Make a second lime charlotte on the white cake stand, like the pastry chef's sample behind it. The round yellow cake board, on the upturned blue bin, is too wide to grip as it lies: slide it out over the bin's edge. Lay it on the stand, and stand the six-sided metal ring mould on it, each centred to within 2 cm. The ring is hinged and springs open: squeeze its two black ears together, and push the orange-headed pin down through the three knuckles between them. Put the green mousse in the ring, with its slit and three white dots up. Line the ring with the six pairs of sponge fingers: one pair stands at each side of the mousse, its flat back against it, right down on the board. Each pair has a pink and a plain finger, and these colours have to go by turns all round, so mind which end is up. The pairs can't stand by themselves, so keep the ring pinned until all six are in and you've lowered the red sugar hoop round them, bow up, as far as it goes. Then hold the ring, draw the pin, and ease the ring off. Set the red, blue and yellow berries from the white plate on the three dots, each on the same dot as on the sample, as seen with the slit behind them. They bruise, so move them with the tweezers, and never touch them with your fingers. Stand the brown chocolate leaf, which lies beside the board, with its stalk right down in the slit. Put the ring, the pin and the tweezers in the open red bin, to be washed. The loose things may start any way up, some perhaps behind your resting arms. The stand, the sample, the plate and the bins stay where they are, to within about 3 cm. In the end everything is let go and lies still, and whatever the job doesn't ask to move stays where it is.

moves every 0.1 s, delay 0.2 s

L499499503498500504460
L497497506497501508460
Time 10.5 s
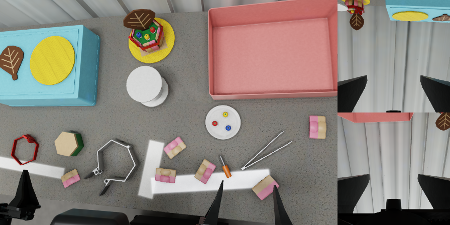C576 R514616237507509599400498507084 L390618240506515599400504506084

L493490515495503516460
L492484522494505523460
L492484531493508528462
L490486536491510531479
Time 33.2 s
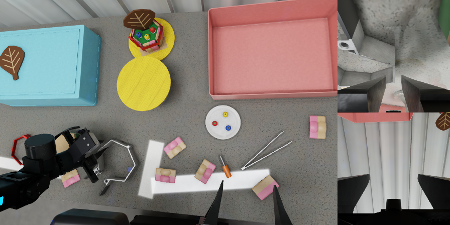C576 R514616237507509599400498507084 L417676253546581536440499580024

L498510499
L498510499
L498506500
L498503500
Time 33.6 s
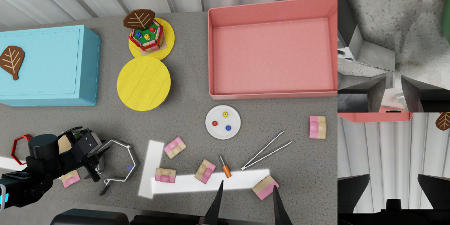C576 R514616237507509599400498507084 L417679253546581535440499580024

L498502499
L498502500
L498502500
L498502499
L499502500
hold
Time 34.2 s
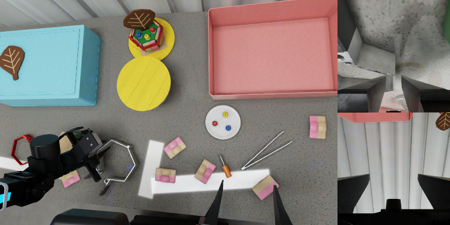C576 R514616237507509599400498507084 L417680253546582535440499580024

hold
hold
hold
L500500500500500500476
L500500500500500500476
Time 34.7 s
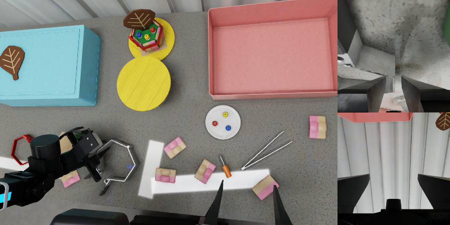C576 R514616237507509599400498507084 L416680252545582535439499579024

L500500500500500500490
hold
hold
hold
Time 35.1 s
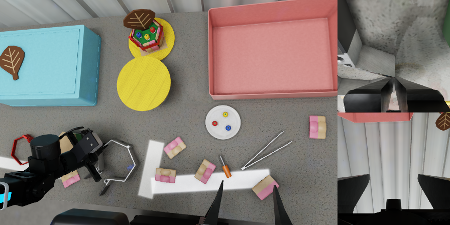C576 R514616237507509599400498507084 L416680253545582535439499579003

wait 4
L500492500
L500485500
L506466505500502499498
L511452508499504499498
L521444520499507499498
L527446527498510499498
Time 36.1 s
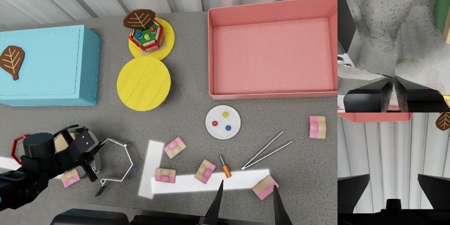C576 R514616237507509599400498507084 L417669256545582536440498580003

L531452534498511499498
L532457538498511499498
L531469540497511499498
L529477541497511499498
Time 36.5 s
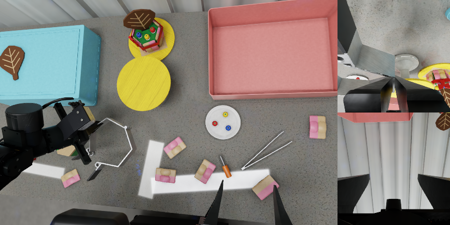C576 R514616237507509599400498507084 L428649272548582532449497586003

L526485540497510499498
L525489540498509499498
L523494537498508499498
L521497535498508498498
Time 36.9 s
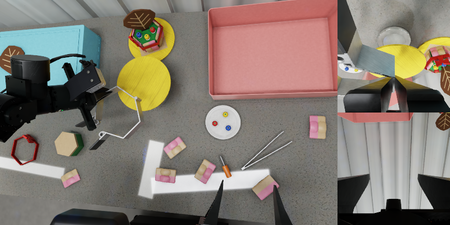C576 R514616237507509599400498507084 L437642290551582525459497591003

L519501531498507498498
L517504528498507498498
L513512519498505498498
L510518511498504498498
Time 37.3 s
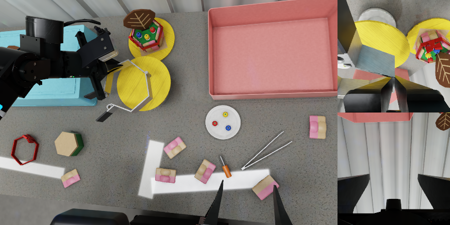C576 R514616237507509599400498507084 L443643306552582522466497594003

L507516504498503498498
L506511500499503498498
L505502499499502498498
L505498499500502497498
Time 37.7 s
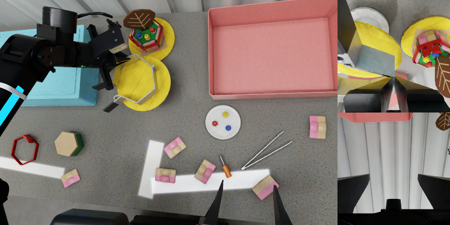C576 R514616237507509599400498507084 L445649309552583519468498595003

L505498499500502497498
L505498498500502497498
L505497499
L504497499
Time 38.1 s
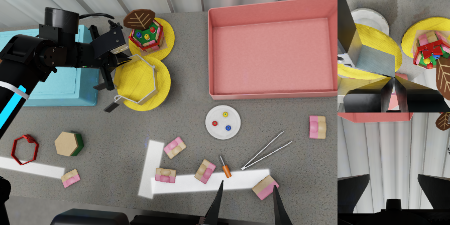C576 R514616237507509599400498507084 L445650309553583519468498595003

L503497499
L502498499
hold
hold
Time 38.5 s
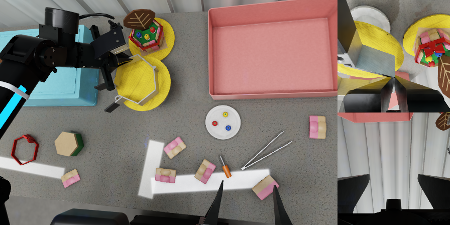C576 R514616237507509599400498507084 L446650309555582518469499595003

hold
L501503500
L501506500
L501508500
L501509499
